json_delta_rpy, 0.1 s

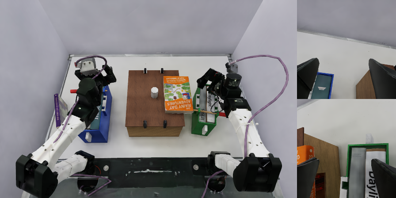R 357 -284 221, 89 9 -44, -11 -91 -41, 86. L 372 224 310, 100 5 1, 5 -98 21, 86. Camera -162 15 944, 51 -1 -86, -1 -100 0

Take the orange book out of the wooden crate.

{"right": {"position": {"x": -2.7, "y": 4.1, "z": 1.1}, "rotation": {"roll": 2.4, "pitch": 0.9, "yaw": 1.5}}}
